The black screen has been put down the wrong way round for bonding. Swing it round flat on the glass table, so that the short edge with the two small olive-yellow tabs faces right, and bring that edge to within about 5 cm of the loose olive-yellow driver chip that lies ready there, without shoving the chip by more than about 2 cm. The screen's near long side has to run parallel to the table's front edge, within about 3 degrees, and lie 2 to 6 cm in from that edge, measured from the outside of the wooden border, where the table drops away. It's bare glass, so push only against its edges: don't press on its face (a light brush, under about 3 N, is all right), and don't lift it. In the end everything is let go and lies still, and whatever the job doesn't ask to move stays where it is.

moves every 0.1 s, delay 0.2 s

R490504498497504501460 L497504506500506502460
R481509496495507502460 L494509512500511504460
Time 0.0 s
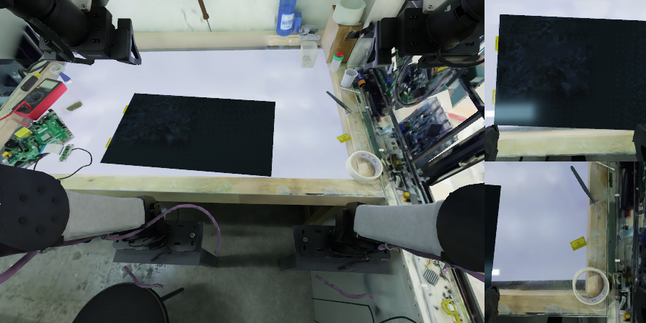C561 R567566337501589546600500499090 L435566343502588548600501495090

R471514493492511503460 L492514519500516505460
R468517489491514504460 L491518523500519506460
R467518487491517504460 L491518525500521506460
R467519485490519504478 L491517527501522506479
R479514488493517502500 L494511521502517504500
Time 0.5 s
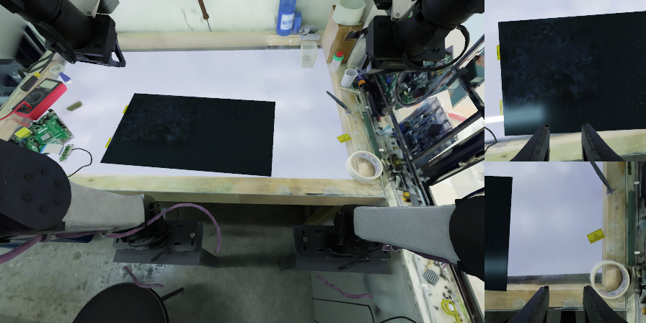C561 R556570336500591540600502495013 L432570348503589546598506482011

R480514488493517501500 L494512521502516504500
R477517489492516501500 L494513521502517504500
R477517489492513501500 L494513520502515504500
R475519489492514501500 L492517522501515504500
R474520488493515501500 L492517523502516504500
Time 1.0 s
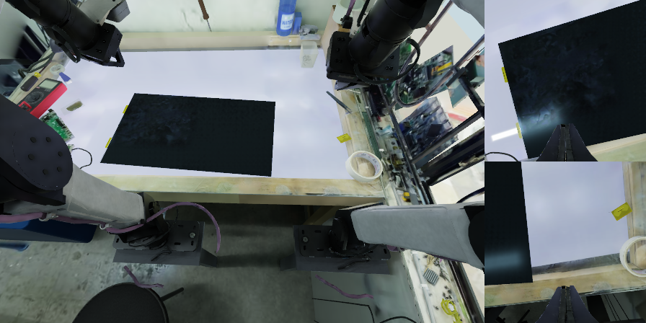C561 R542576332501595532598505482000 L429576356506589545592512464000

R473519488493514500500 L492517523501515503500
R473520489494515500500 L492518524501515503500
R472520491494515500500 L492518525502515503500
R472521491495514500500 L492515525503515503500
R471522492495514500500 L491515526503515503500
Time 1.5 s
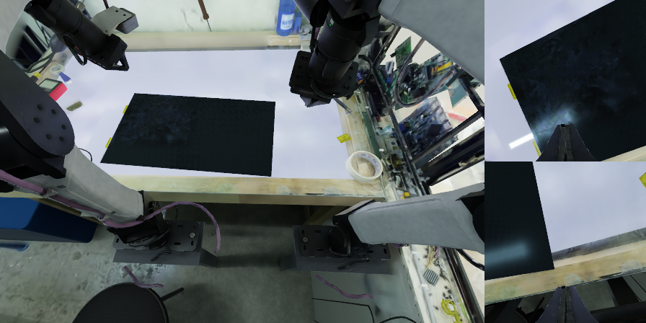C561 R529583328502597523596505471000 L425585363509591542585515449000

R470522492495514501500 L490515527503516504500
R469522492495514501500 L490514528504516504500
R468524492495514501500 L490515529504516504500
R467525490494514501500 L490515528504515503500
R466526490494513502500 L490516529504515503500
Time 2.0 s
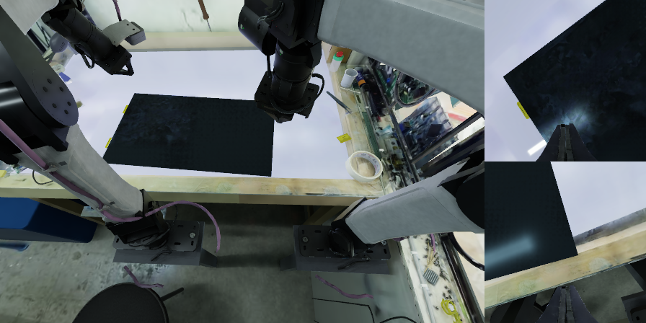C561 R515592325502599516592504460000 L421595371511591539575518436000

R466526489493513502500 L490518528503515503500
R466527489493513502500 L490519528503515503500
R465527489493512502500 L490520527503515503500
R465527489493512502500 L491520527503516503500
R465526490494512502500 L490521526503516503500
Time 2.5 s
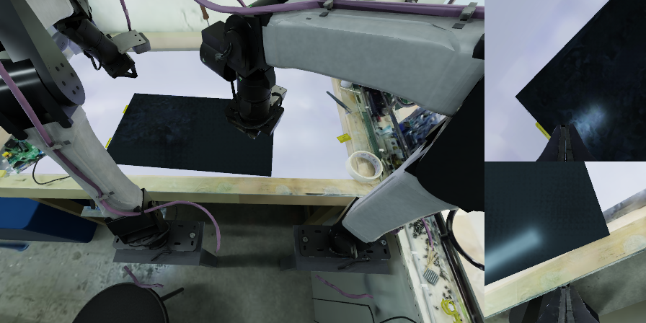C561 R501603322502600509586503449000 L417605381512592537562522425000

R465524490494512503500 L491520526503515503500
R464523491494512503500 L491522525502515503500
R463522492494512503500 L491523524502516503500
R465520493495511503500 L492521522502515502500
R465522492494511503500 L492523521501515502500
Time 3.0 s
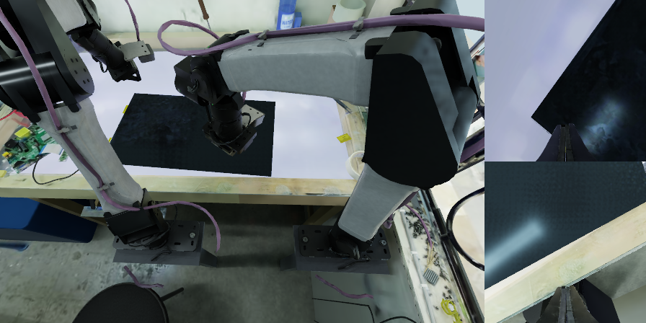C561 R488615318500600500580500440000 L413615390513592536547526416000

R465523491493512503500 L492524522501516503500
R469520493494511503500 L493521519501515502500
R471518492494511502500 L495521515500515502500
R475515492494510502500 L495518512499514502500
R476514493494509502500 L496516511499513501500
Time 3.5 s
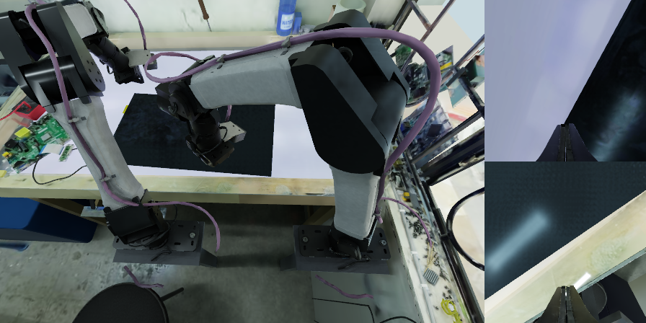C561 R475625315496600494572498431000 L409625399514593534531529409000

R482512493495507501500 L497515506498510500500
R486510494495507500500 L499514502498509500500
R488508494496506500500 L499513501497508500500
R489507494496505500500 L499511501497508500500
R491506494496505499500 L499510501498507499500
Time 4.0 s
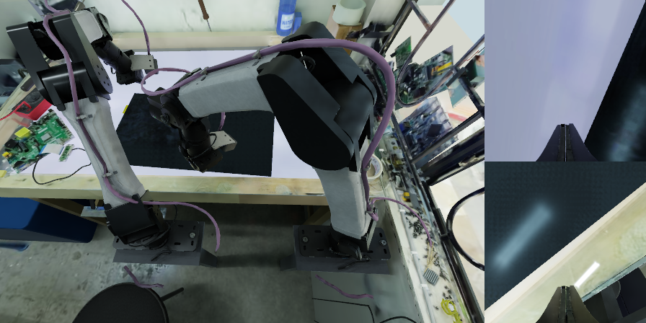C561 R467631314492599490566497425000 L407630404514593534518531407000

R492506494496504499500 L500511498497507499500
R492506495496504499500 L500511498497506499500
R493506494496504499500 L499511500497506499500
R494505494496503498500 L500510498497505499500
R496503494497502498500 L501508496497503498500
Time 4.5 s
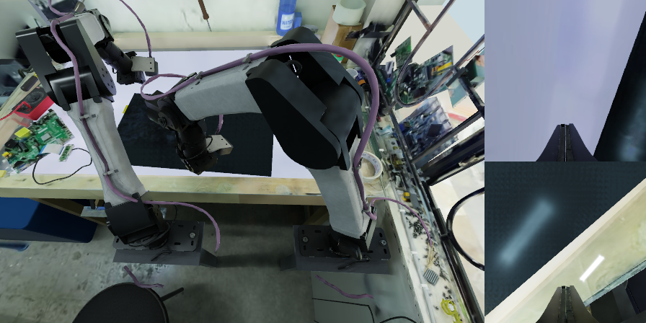C561 R464633314490599487562496422000 L406632406515593533510532406000

R498502495497501498500 L501507494497502498500
R500501495498501498500 L501506495497501498500
R501501495498501498500 L501506494496501498500
R501501496498501497500 L502506494496501498500
R502502495498501497500 L501506494497501498500
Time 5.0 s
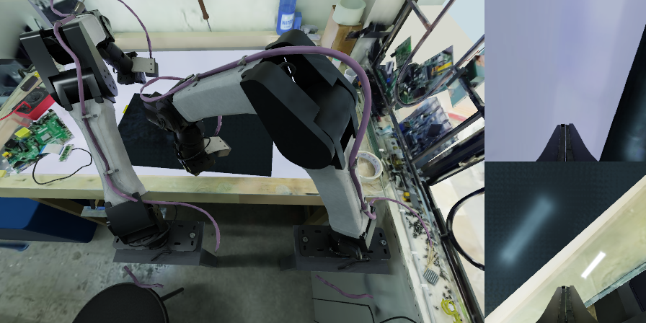C561 R462634314488598486561496421000 L406633407515593533507532406000

R502501495498500497500 L501507495497501498500
R502502495498500497500 L501507494497501498500
R502502495498500497500 L502507493496501497500
R502502495498500497500 L502507493496501497500
R502502495498500497500 L502507493496501497500
R502502495498500497500 L501507495497501498500
R503501495498500497500 L501507495497501498500
R503500496498501497500 L501506495497500498500
R503500497 L501504496498500498500
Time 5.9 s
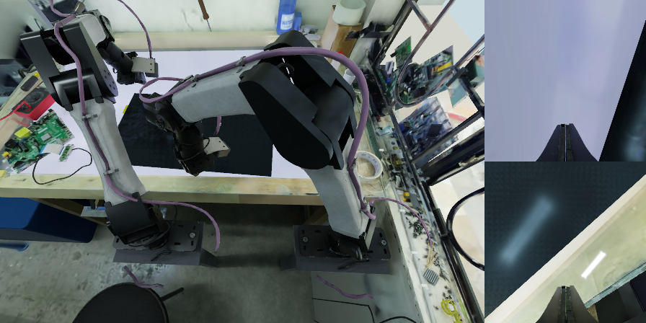C561 R462634313489598486561495421000 L406633407515593533507532405000

R502500498 L501504497
R502500498 L501504497
R502500499 L501504496
R502500499 L501504496498500498500
R502500499 L501504496498500498500
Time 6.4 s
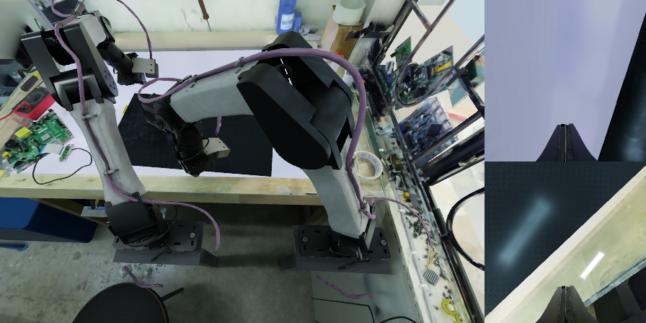C561 R462634313490598485560494420000 L406633406515594532507531405000

R502500499 L501504496498500498500
R502500499 L501504496498500498500
R502500499 L501504496498500498500
R502501499 L501504496498500498500
R502501499 L501504497
L502503498
L502501499
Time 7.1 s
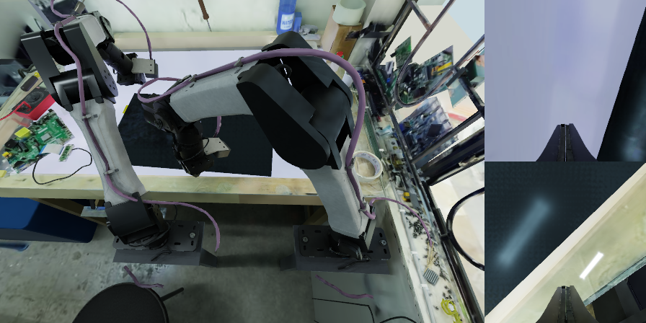C561 R462634313491598485560493420000 L406634406515594532507531405000

L502499500
L502499501
L502499501
R499505498 L500505499
R497510496 L497511497499501498500
R497514496 L498516497
R497517497 L500519497
R500514500 L501517496
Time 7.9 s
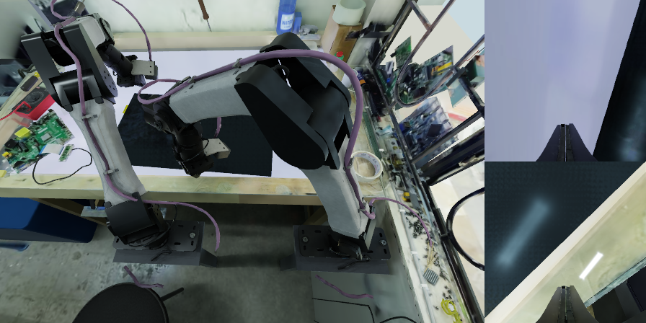C561 R462635312491598484560492420000 L405635405516594530508529405000

R501511502 L502514496
R502508503 L501513495
R502509504 L500515493
R503510504 L499518491
R503511504 L499520489
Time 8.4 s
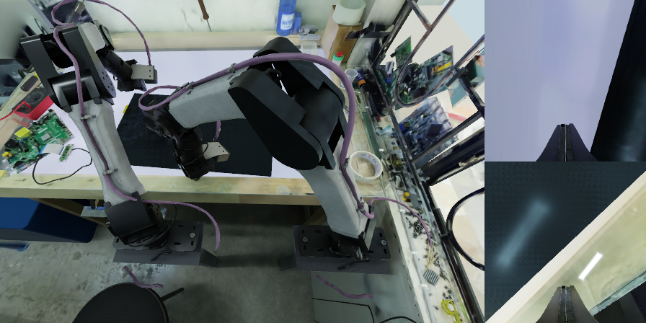C561 R462638311492598484560492420000 L404638404518593531508530405000

R503511504 L499520489497500501500
R503511503 L498520489496500501500
R503511503 L499520490495500502500
R503511503 L499520489495500502500
R503511503 L498520489495499502500
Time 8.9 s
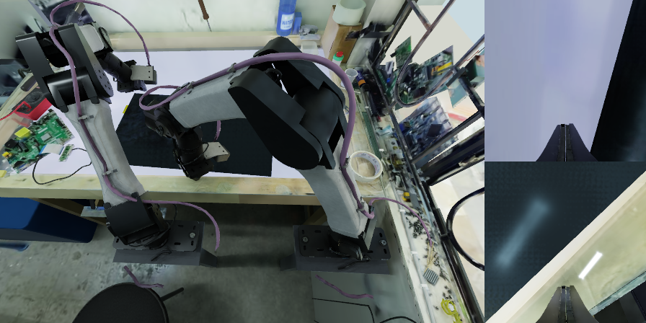C561 R462638311491598484560492420000 L404638404519592534507533406000

R503511503 L499520489495499502500
R503511503 L499520489494499501500
R503511503 L499520489494499501500
R503511503 L499520489494499501500
R504510508 L497520486493500500500
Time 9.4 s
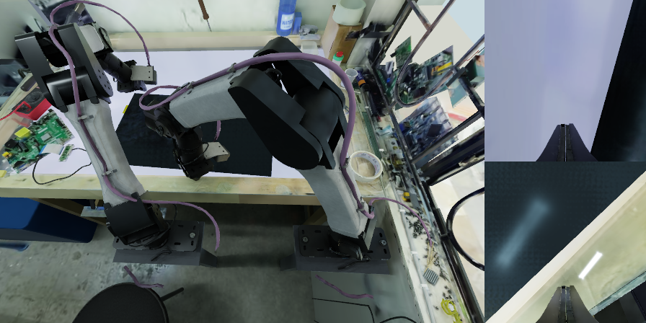C561 R462638311491598484560492420000 L404638404519592534507534406000

R504510512 L496520482492500499500
R505510516 L494520479491500497500
R505510519 L493519476490500496500
R506509522 L493519473488500495500
R507509524503499499500 L495519472487501495500
R508510521503498499500 L498519474488501496500
R509510517503498498500 L500519475489501497500
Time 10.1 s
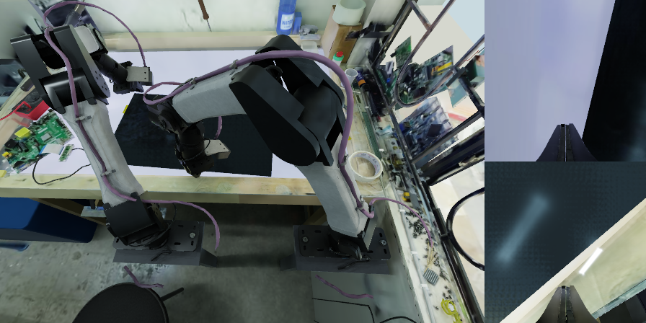C561 R462638314489598482559492420000 L401638402522592533507532406000

R511510516503498498500 L501519477490500498500
R513510518504499497500 L500519478490499499500
R517510523504499497500 L497520476491498499500
R520510527504500497500 L495520475491497499500
R523510529504500497500 L493519474491495500500
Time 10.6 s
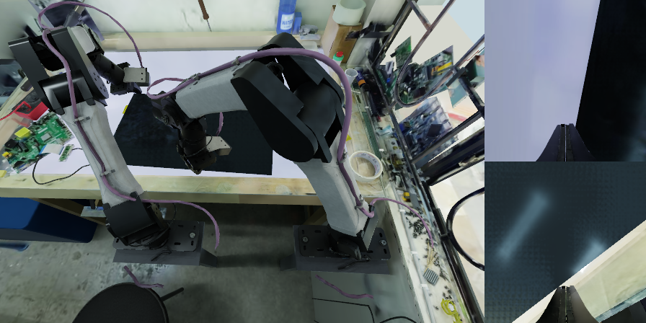C561 R462638317488597481560492421000 L400638401524592532507531405000

R524510530504499497500 L490519473489494500500
R523510530505498497500 L488519472488493500500
R523510529505498496500 L487520471488491500500
R522510529505498496500 L487519470487490499500
R522510530505498496500 L488519470487489499500
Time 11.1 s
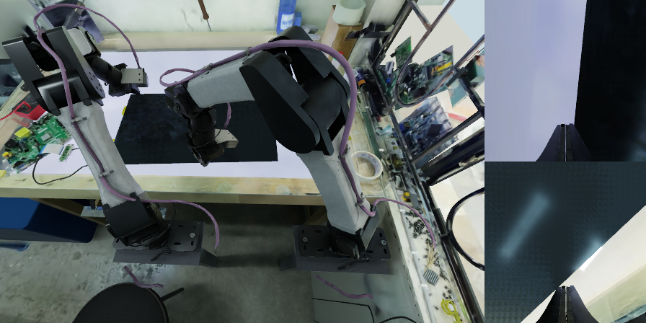C561 R467638323487597480559492420000 L398638400525590535510533406000

R522510531505498496500 L487519469487488499500
R522510532505498496500 L487520469486487499500
R521510532505498496500 L487520468486487498500
R520510532505498496500 L487520468486486498500
R520510532505498496500 L488520467486486498500
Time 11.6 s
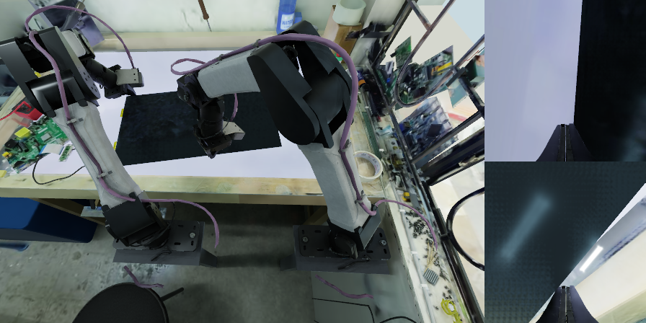C561 R472638330487597480560492420000 L395638399524590536519532407000

R519510532505498496500 L488520466485486498500
R519510533505498496500 L488520465485486498500
R519510533505498496500 L489520464485486497500
R519510533505498497500 L490520462485486497500
R519510533505498497500 L491520461485486497500
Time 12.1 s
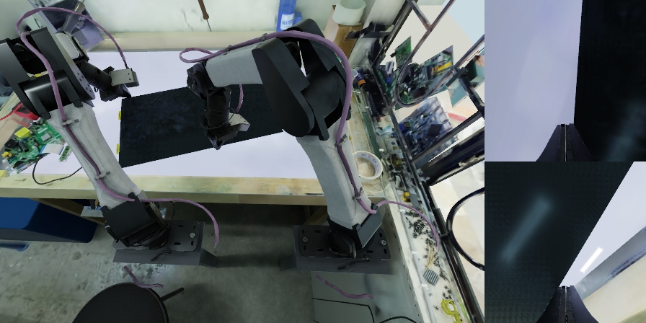C561 R475638338487597480560491420000 L391638396523590537531530410000

R518510533505497497500 L492520460485485497500
R517510532505497496500 L493520459485485497500
R517511532505496496500 L494519457485484496500
R517511532505496497500 L495519456485484496500
R518511532505495497500 L498519455485484496500
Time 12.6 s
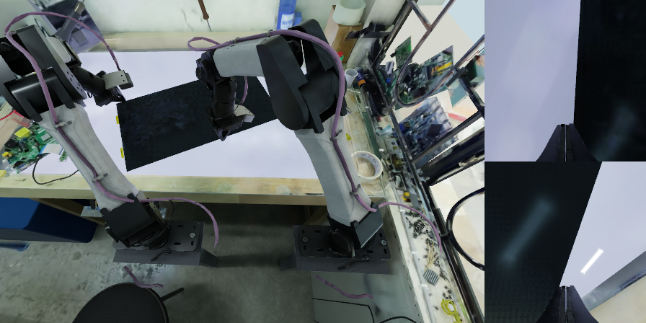C561 R479638346487597480560491420000 L387638391522590538543526414000

R518511531505494497500 L500518454485484497500
R518511530505492496500 L502518454485484497500
R517511528505491496500 L504518454486485497500
R517511526505490496500 L505517454486485497500
R517511525505489497500 L507517454487485497500
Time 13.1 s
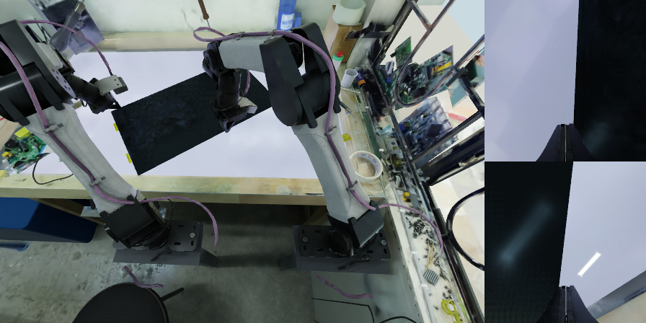C561 R482638354488597480564492423000 L385638383519590539557522421000

R516511524505489497500 L508516455487486497500
R516511524505488497500 L510516455487486497500
R516511523505488497500 L511516456488486497500
R516511522505488497500 L512515456488486497500
R515511522505488497500 L514515456489486496500
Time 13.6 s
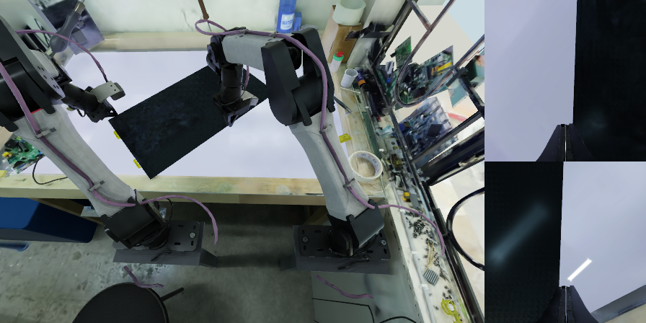C561 R485638360491598481572493431000 L385638374514591540568520430000

R515511522505488498500 L514515457489487496500
R514511520507488496500 L516514457489487496500
R514511519508488494500 L517514458489487496500
R511511516508491494500 L515514464489490496500
R511511517508492494500 L516514466490491496500
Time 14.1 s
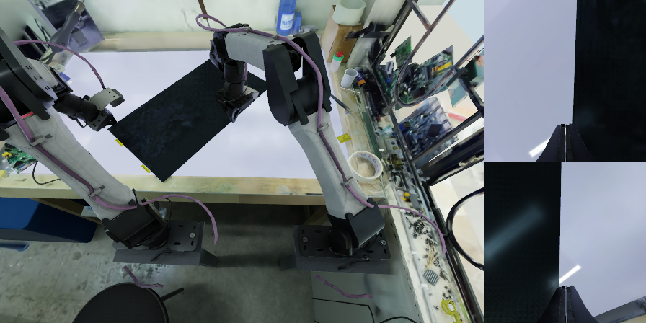C561 R487638364493598482580495440000 L387638365509591540577519439000

R510511516508492494500 L516514468490492496500
R511511517509492494500 L517514465490492496500
R509511516508493495500 L516514469490493496500
R509511516508494495500 L516514470490493495500
R510511515507494494500 L516513471490494495500
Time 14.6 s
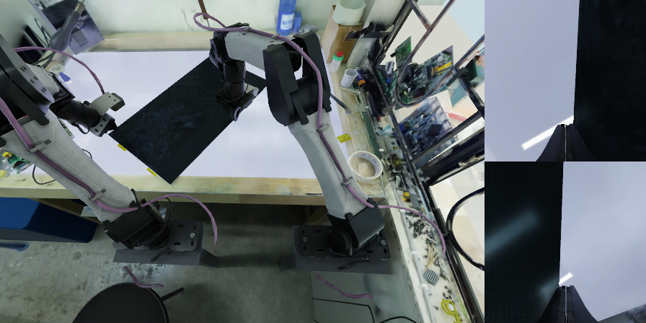C561 R489638366497599485584495446000 L388638360506591541581519445000

R511511516508494494500 L518513469490494495500
R511511517508494494500 L518513468490494495500
R510511517508494495500 L518513469490494495500
R509511515507495495500 L517513472490495495500
R508511514507496496500 L515513475490496495500
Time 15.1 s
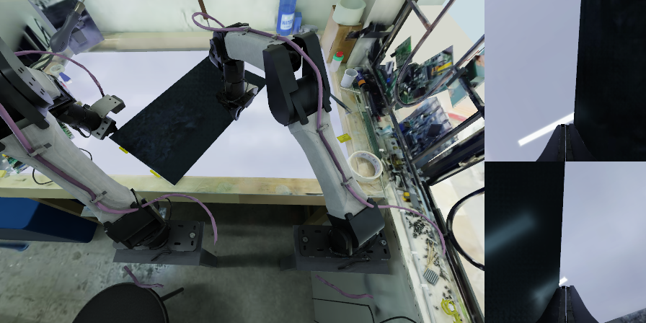C561 R490638367499599487586494449000 L390638357504591541584519449000

R508511514506497496500 L515513476490496495500
R508511514506498496500 L515513476490497495500
R507511514506498496500 L515513476490497495500
R507511514506498496500 L515513476490497495500
R507511514506498496500 L515513476490497495500
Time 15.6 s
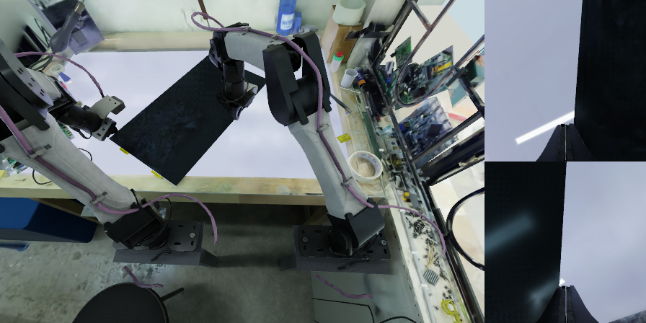C561 R490638367500599488587494451000 L390638356504591541585519451000

R507511514506498496500 L515513476490498495500
R507506503506498496500 L515513477490498495500
R506502493506498496500 L515513477490498495500
R508483491506498496500 L515513476490498495500
R507464491504498496500 L515513476490498495500
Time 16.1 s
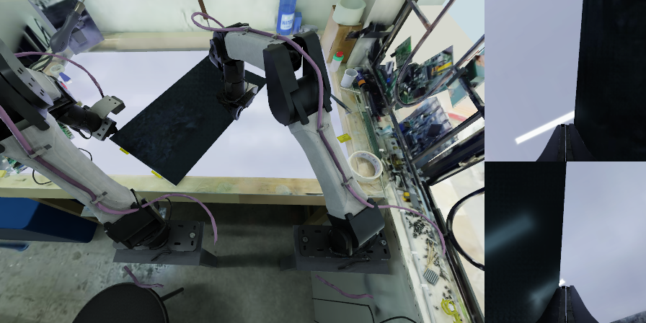C561 R490638367500599489587495451000 L390638356504591541585519451000

R497465486502500500500 L515513476490498495500
R489468479500501503500 L515513476490498495500
R482476473499502504500 L515513476490498495500
R480487470497502505500 L514513478491498496500
R482494472496502504500 L513513479491498496500
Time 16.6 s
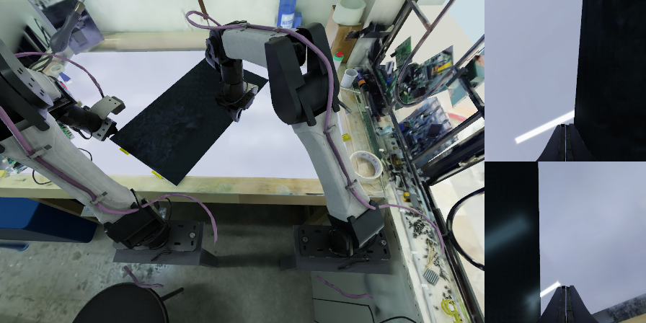C561 R490633360503599489588492452000 L390638356504591541585519451000

R486493481498502505500 L513513479491498495500
R487490489500503506500 L513513480491498495500
R489490492502503506500 L513513480491498495500
R489489494502502505500 L512513480491498495500
R489489494502501505500 L513513480491498495500
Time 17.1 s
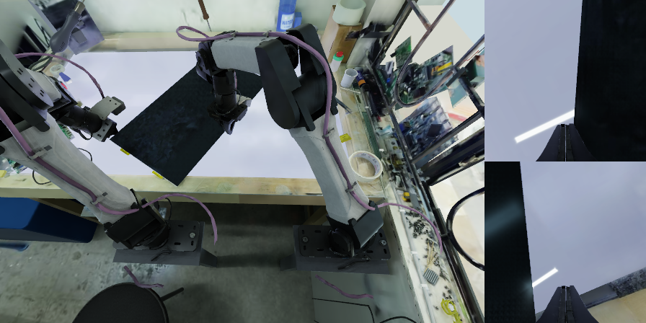C561 R485636350501598480587489452000 L390638355503591541585519451000

R489488496503501505500 L513513481491498495500
R491489496502501505500 L513513480491498495500
R492489496502501505500 L512513480491499496500
R491488497502501505500 L513513481491499496500
R493488498503501504500 L513513480491499496500
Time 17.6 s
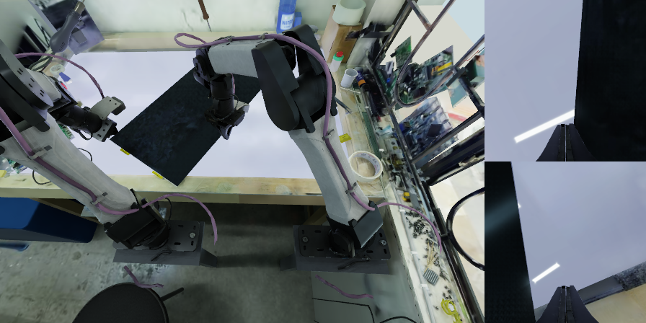C561 R482637346499597478586490451000 L390638355503591541585519451000

R494486500503500504500 L513513480491499496500
R496486502504500504500 L513513480491499496500
R496485503504500504500 L513513480491499496500
R497486503504500503500 L513513480491499496500
R497485503504500503500 L513513480491499496500
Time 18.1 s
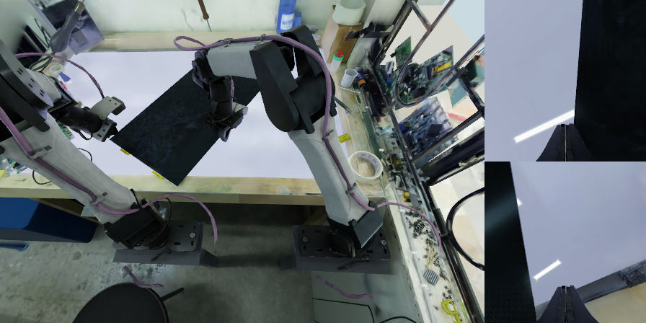C561 R481638345498597477586490450000 L390638355503591541585519451000

R497485503504500503500 L513513480491499496500
R497485503504500503500 L513513480491499495500
R497485503504500503500 L513513481491499496500
R497486503504500503500 L513513480491499496500
R497487503503500503500 L513513480491499496500
R498492502 L513513480491499495500
R499498501 L513513480491499496500
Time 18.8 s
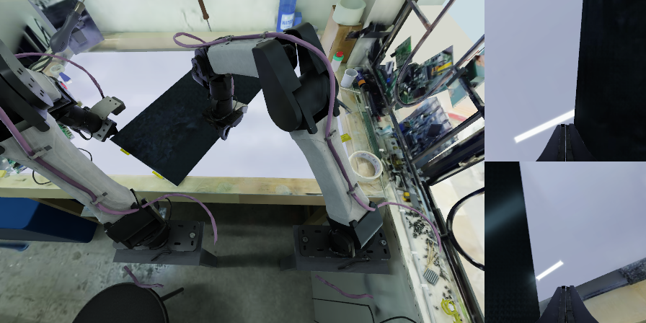C561 R481635345496598479586492450000 L390638355503591541585519451000

L513513480491499496500
L513513480491499496500
L513513480491499496500
L513513480491499496500
L513513480491499496500
R501504500 L513513480491499495500
R502508500 L513513480491499495500
R502508500 L512513480491499496500
R501507502 L513513480491499496500
R500508503 L513513480491499496500
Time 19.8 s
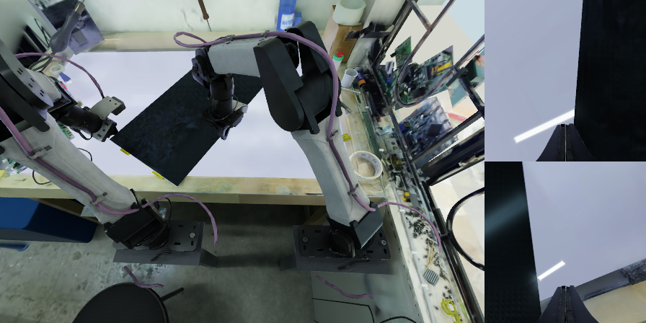C561 R481636345495598479586493449000 L390638355503591541585519451000

R501509502 L512513480491499496500
R502510503 L513513480491499495500
R502510505 L513513480491499496500
R503511506 L513513481491499496500
R504512505 L513513480491499496500
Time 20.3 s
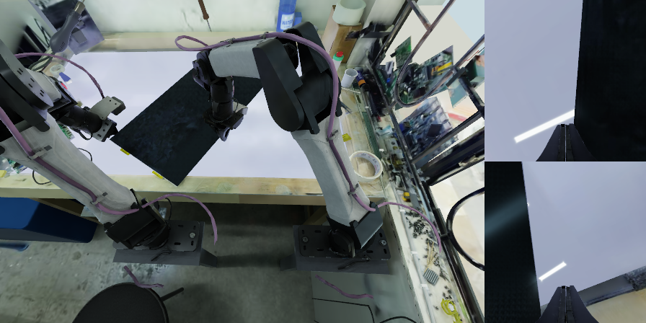C561 R480638345494598480586495449000 L390638355503591541585519451000

R504511504 L512513480491499496500
R504511503 L513513480491499496500
R504511503 L513513480491499496500
R504511503 L513513480491499496500
R504511503 L513513480491499495500
R505511503 L513513480491499496500
R504511503 L513513481491499496500
R504511503 L513513480491499496500
R503511502 L513513480491499495500
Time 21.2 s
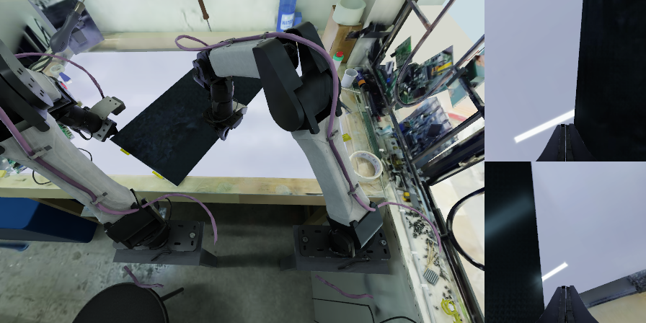C561 R480638346494598481586496449000 L390638355503591541585519451000

R503511502 L513513480491499496500
R503511502 L512513480491499496500
R503511502 L512513480491499496500
R503511502 L513513480491499496500
R503511502 L513513480491499496500
R503510501 L513513480491499496500
R503510501 L513513480491499496500
R503510501 L513513480491499495500
R503510501 L513513481491499496500
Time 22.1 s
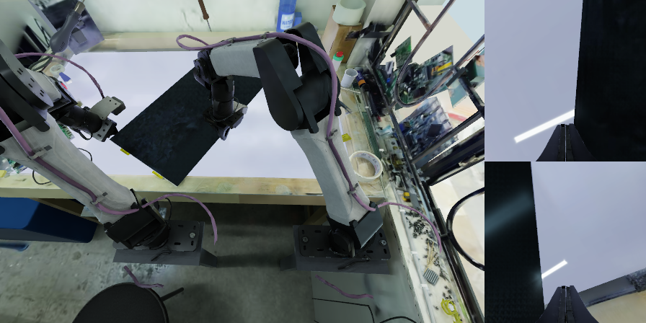C561 R480638346493598480586496450000 L390638355503591541585519451000

R498510505 L513513480491499496500
R493511509 L512513480491499496500
R490510512 L512513480491499496500
R490510511 L512513481491499496500
R494511507501499498500 L513513480491498496500
R495511507 L513513479491498496500
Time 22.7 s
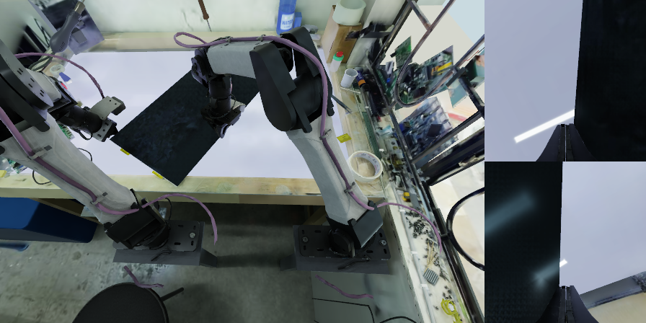C561 R478638348494597478586494450000 L390638355503591541585519451000

R497511508503498500500 L515513477491497495500
R499511508503497500500 L517513474491496495500
R502511509503495500500 L520513469491494495500
R505511510503493500500 L523513465491493495500
R508511510503492500500 L526512464491492494500
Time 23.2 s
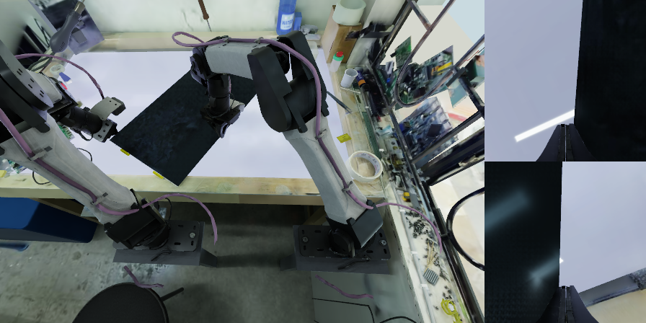C561 R478638348495597476587492451000 L391638355502591541586520453000

R510511511503492500500 L526512466491492493500
R511511511503492500500 L527512468492492493500
R512511510503492499500 L526512469492492493500
R513511510503492499500 L527511469492492493500
R515511510503492498500 L527511469492492493500
